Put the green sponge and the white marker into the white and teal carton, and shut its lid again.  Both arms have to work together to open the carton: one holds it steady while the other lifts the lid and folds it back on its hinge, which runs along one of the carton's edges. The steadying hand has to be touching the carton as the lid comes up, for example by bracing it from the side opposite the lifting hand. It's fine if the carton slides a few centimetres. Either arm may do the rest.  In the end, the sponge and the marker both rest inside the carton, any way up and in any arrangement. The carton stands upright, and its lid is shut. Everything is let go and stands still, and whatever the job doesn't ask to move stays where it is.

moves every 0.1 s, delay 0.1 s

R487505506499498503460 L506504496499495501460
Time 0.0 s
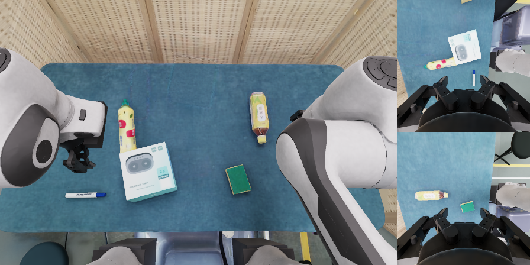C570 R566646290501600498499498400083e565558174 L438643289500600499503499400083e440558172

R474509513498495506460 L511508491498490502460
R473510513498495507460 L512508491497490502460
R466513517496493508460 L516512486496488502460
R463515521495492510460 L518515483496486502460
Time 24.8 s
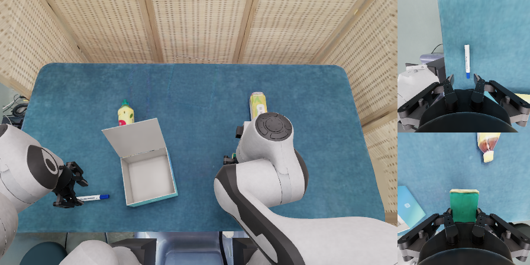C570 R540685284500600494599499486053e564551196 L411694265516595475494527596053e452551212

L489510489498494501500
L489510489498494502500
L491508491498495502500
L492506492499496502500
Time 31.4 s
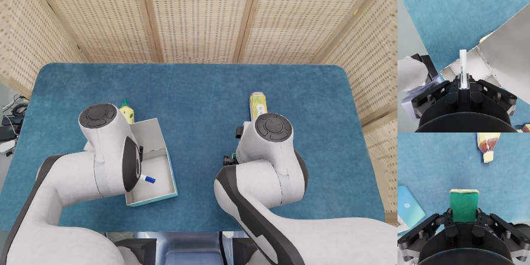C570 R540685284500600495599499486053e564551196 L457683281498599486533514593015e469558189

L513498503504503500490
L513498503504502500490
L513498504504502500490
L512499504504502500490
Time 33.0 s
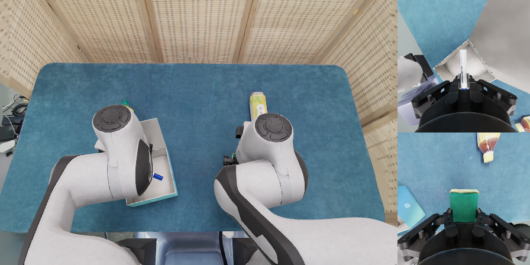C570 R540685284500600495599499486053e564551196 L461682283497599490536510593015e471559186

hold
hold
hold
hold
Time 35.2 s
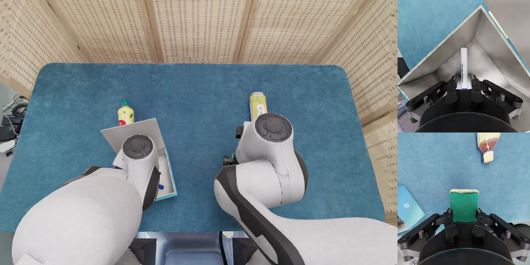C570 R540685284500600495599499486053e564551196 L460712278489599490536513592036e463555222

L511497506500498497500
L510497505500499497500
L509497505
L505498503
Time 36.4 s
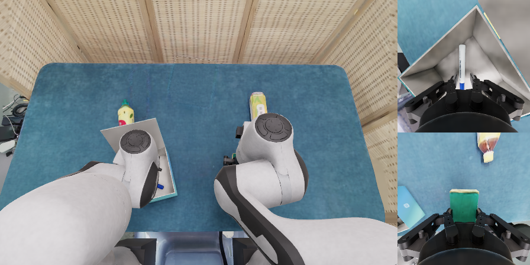C570 R540685284500600495599499486053e564551196 L462708279494599487533514593035e461554216

L502436505504503502500e540516396
L503444508506504502500
R490499499500501500490 L501445507506504502500
R480499499500502500490 L498447502504503500500
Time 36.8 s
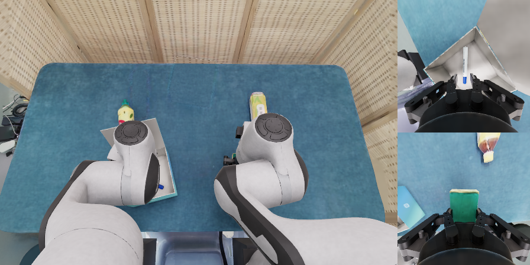C570 R540685284500600495599499486053e564551195 L462694280491599488533514593035e467556198

R470499499501503500490 L496445499503502499500
R473499500 L499455500503502498500
R465498502501503501490 L490462496500503496500
R458498504501504502490 L480468490497503495500
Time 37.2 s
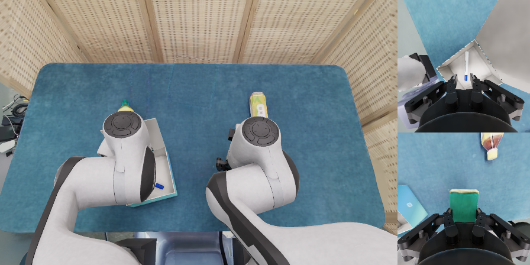C570 R534685282502600496599497484053e564551195 L459682280490599488532514594035e471560185

R449498504501505503490 L470470487494503493500e507511481
R457500505500504503490 L476477490496503494500
R455502505499505503490 L472481490495503494500
R454504505499506503490 L469484488495503494500
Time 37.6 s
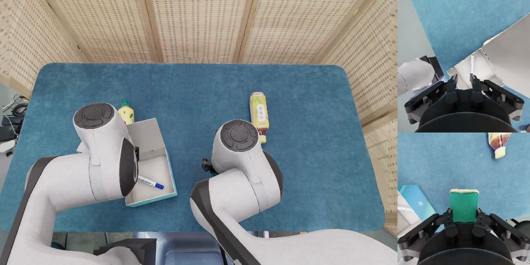C570 R522683281503600498598497480053e562551196 L449676276496598481532519593035e472562182

R448504505499506503490 L463483486493503494500
R455505505499505503490 L471486489495503494500
R452505505499505504490 L470486490495503494500
R450505506499505504490 L470486491495503493500
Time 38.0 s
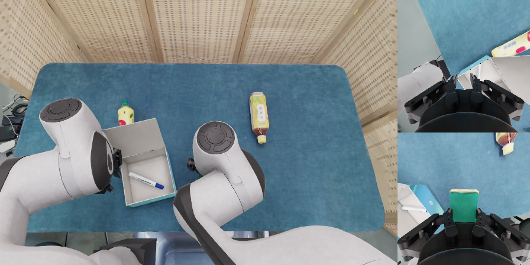C570 R512682281503600499597497477053e560551199 L439674272499597476532523592035e473561184

R445505505499506504490 L465484490493503492500
R453505505498504503490 L474487494495503492500
R451505505498504503490 L472488496500503493500
R450505505499505503490 L470489497504503494500
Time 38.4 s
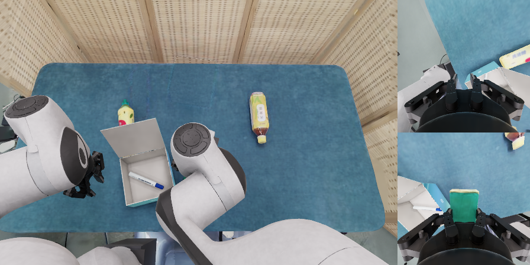C570 R501682280502600499596498473053e557551204 L428671268502596471532527591035e473560188

R446505506499505503490 L464487496507503495500
R455506506499504502490 L472489497507503496500
R453506506499504502490 L468490497509504498500
R451507506499504502490 L465491497511504499500
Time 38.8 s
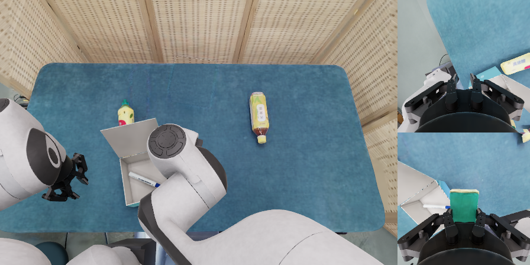C570 R488681280501600501595499468053e554551210 L416669267506597475533522592035e472559190

R448506506499504502490 L461491496512504499500
R454506505499503502490 L468493496510504499500
R457507505498503502490 L472494495509504499500
R462507505498503502490 L477495497508504500500e508504497
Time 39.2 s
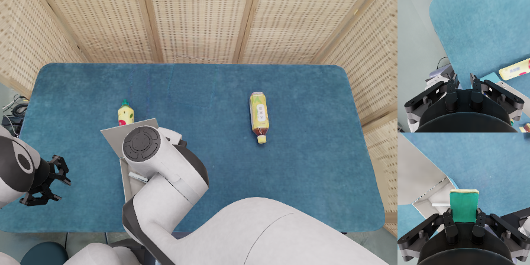C570 R477681280501600502594500465053e551552215 L406667265507598482533515593035e472559191

R465507505498503502490 L479495498508504500500e507504498
R469506505498503502490 L482495498508504500500
R472506504498502502490 L485495499507504500500
R476506504498502502490 L488496499506504500500
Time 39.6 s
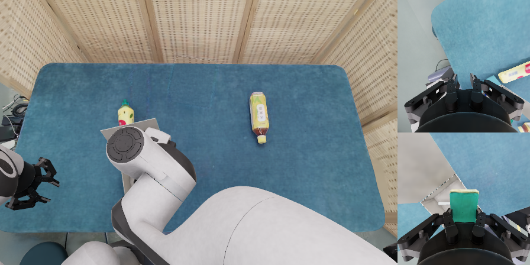C570 R471681280501600502593500463053e549552219 L400666264507599486533511594035e472559192

R478506504498501501490 L490496500506504500500
R479506503 L491497500506503500500
R480506503497501501490 L491497501505503500500
R480506503497501501490 L491497501505504500500
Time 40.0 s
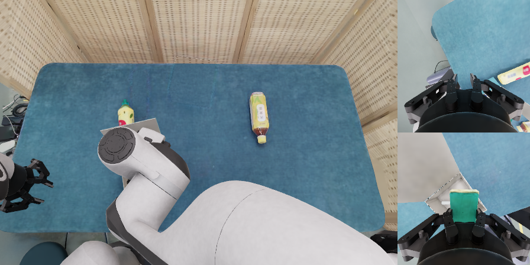C570 R468681280500600503592501462053e548553221 L397665264507599488532509594035e472558192

R483506503497501501490 L494498501504504500500
R487506503 L497498502504504500500
R489506502 L499498503504504500500
R491505502 L500499503503504500500
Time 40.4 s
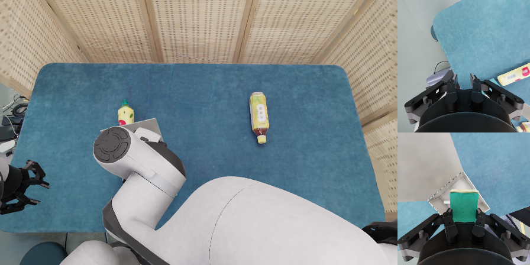C570 R466681280500600503592501461053e547553222 L395665263506599489532508594035e472558192

R491505502 L500499503503504499500
R491505502 L501499503503504499500
R492505502 L501499502503503499500
R495504502 L502499502503502500500
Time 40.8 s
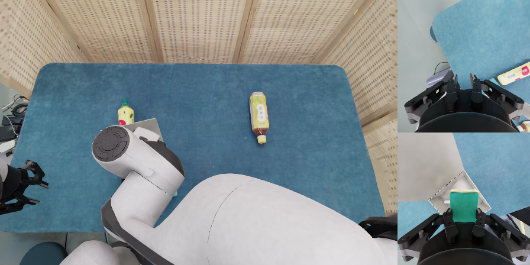C570 R464682280499600501592501461053e546554224 L394665263506599491535507593035e472558192

R497502501 L503500502
L504500502
L504500501
R502498501 L504499501
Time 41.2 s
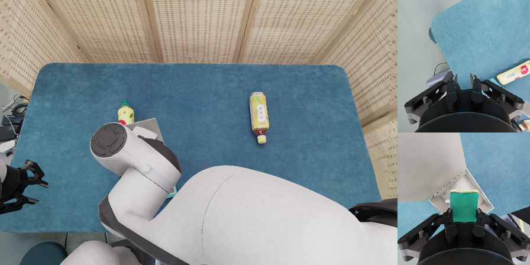C570 R463683280499600500592501461053e546555226 L395665264506599491536506593035e472558192

R503498501 L502499500
R503499500
R503499500
R503499500
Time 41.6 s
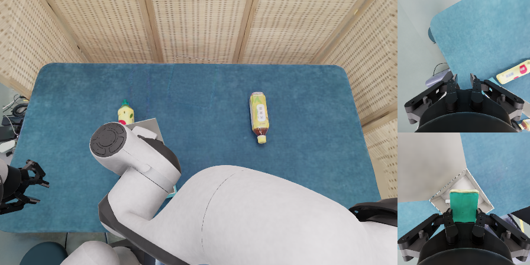C570 R463683281499600500592501461053e546555226 L395665264506600493536505593035e472559191

R503499500
R503499500
R502499500
R502499500
R502499499
R502499499
R502500499
hold
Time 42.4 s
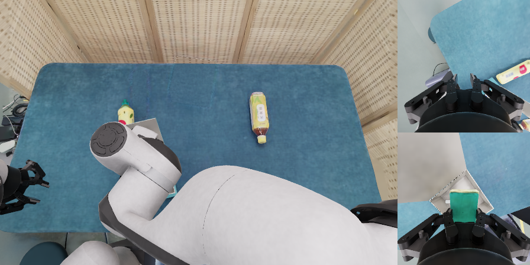C570 R464682281499600500592501461053e546554226 L395665264506600493536505593035e473559191

hold
hold
hold
hold
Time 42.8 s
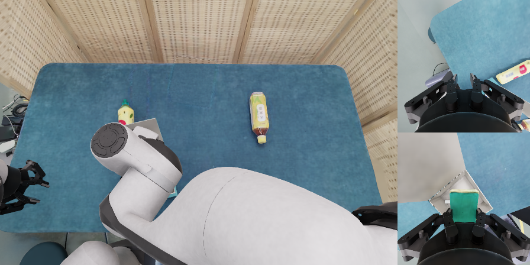C570 R464683281500600500592500461053e546555226 L395665264506600493536505593035e473559191

hold
R496506499500501500490
R494512499
R492527499500502500490
R490541499
R489539499
R489546499498501502490
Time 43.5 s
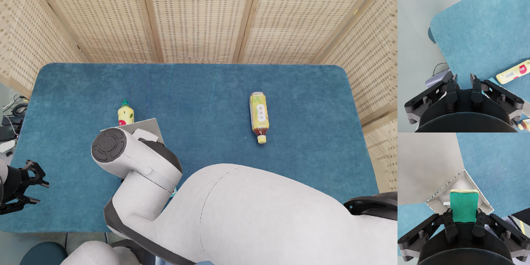C570 R464690280502600502592499460053e544556231 L395665264506600493536505593035e473559191

R489549501498501503490
R490544502
R490543501
R490541501
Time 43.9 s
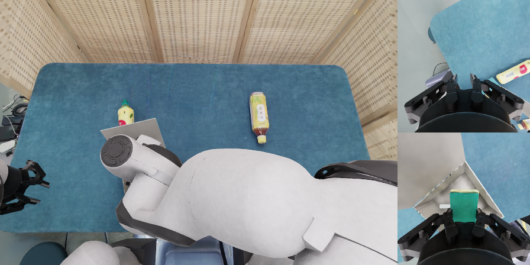C570 R464699280501600501591499460053e541560238 L395665264506600492536505593035e473559191

R490535502
R489531502
R489522502500501502525
R488515503500501502525
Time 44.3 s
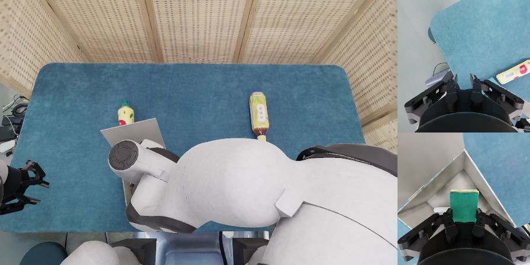C570 R465707280501600500591499459053e538563242 L395665264506600492536505593035e473559191

R488510504500501502525
R488508504500501502519
R489507504500500502511
R490508504
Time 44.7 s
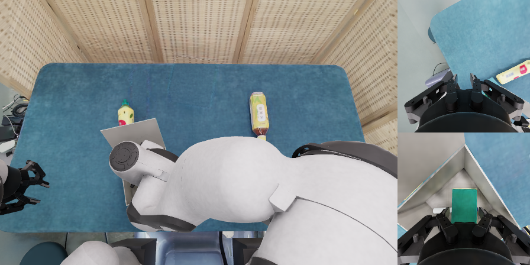C570 R464707280500600501591500459078e537564244 L395665264506600493536505593035e473559191

R491508503
R494507502
R496504501
R498501501
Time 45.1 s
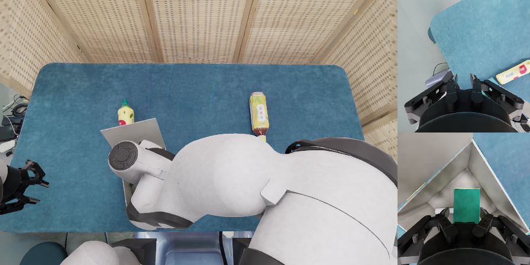C570 R462710281499600500591501459078e536565245 L395665264506600493536505593035e472559191

hold
R500498500
R501498500
R502482498
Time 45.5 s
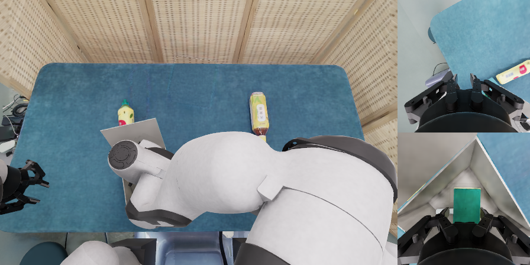C570 R461710281499600500591501459078e536565245 L395665264506600493536505593035e472559191

R502466498
R503443497
R506426496
R515417496499500498460
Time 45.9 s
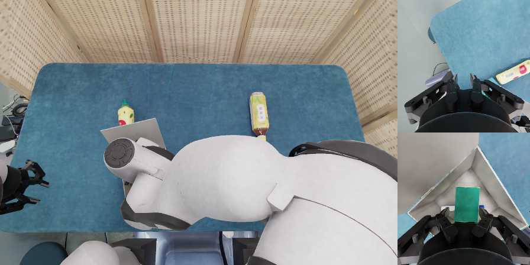C570 R459700281497600500591503458078e539562240 L395665264506600493536505593035e472559191

R523415497499500498460
R538435498495501501460
R549456499491503504460
R556476499488504506460
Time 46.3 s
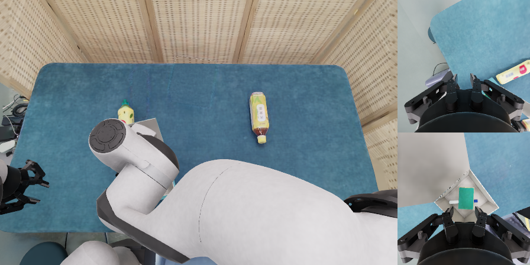C570 R463679283495600498589504456049e546555226 L395665264506600493536505593035e472559191

R561489500487504507460
R561493499487505508460
R560493498487505508469
R545493494490503506478
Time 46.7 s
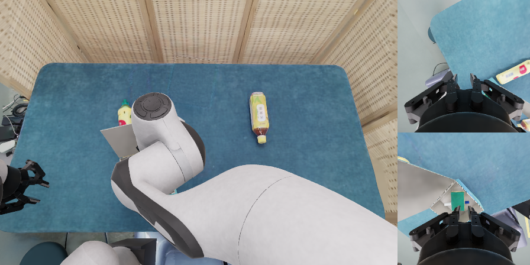C570 R480676288486598486585504448009e552552219 L395665264506600493536505593035e472559191

R541492497490503508487
R540491499488504510500
R539491501487504510500
R535490512485506512500
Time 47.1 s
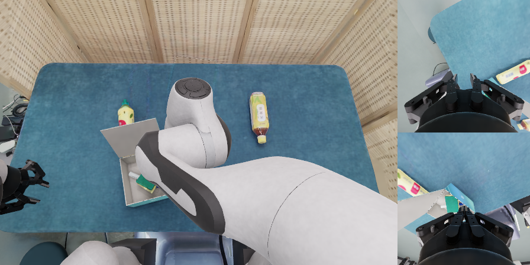C570 R490675290480596478583505444001e555552218 L395665264506600493536505593035e472559191

R528490521483507514500
R514490518486505513499
R499492526486505513499
R486495531486505514499
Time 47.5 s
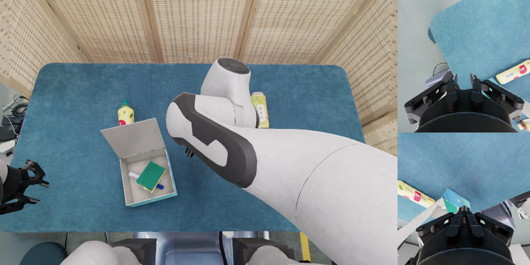C570 R499673298468590469577505436001e556553225 L395665264506600493536505593035e472559191

R479495534485504514499
R476496539485504514499
R474496543485504515499
R472496545485505515499
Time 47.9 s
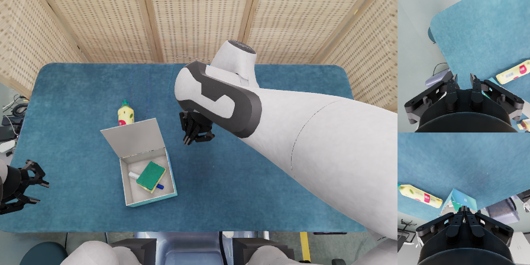C570 R495672308460583462573504431001e556556236 L395665264506600493536505593035e472559191

R477496534488504512499
R476495534488504512499
R473492535487505513499
R470489539485506514499
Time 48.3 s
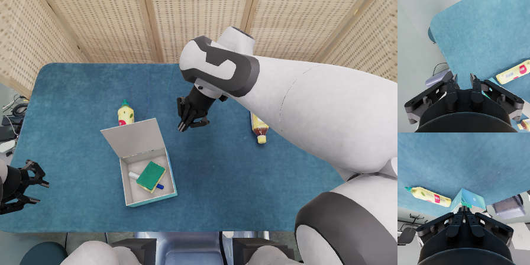C570 R490673318452576457569503428001e555562249 L395665264506600493536505593035e472559191

R461489530486506514499
R455491520487505513499
R456491509490503511499
R459490496493501508499
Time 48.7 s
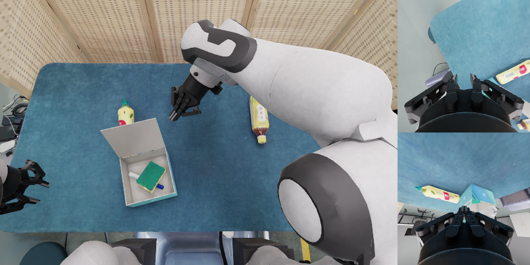C570 R481673326443567453564501423001e554568258 L395665264506600493536505593035e472559191

R464488488495501506499
R470487485496500505499
R475487486497501505499
R479489488498501505499
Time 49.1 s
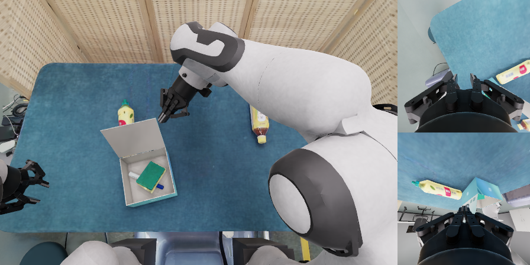C570 R473673323442564450565499424001e552570260 L395665264506600493536505593035e472559191

R483490489499502504499
R485491489499502504499
R486492489500502504499
R486492488500502504499
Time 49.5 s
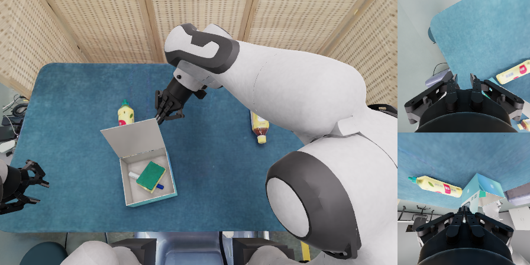C570 R470673321442563449565499424001e551570260 L395665264506600493536505593035e472559191

R487491488500502503499
R489491490500502503499
R492490491500502503499
R493490493500502503499
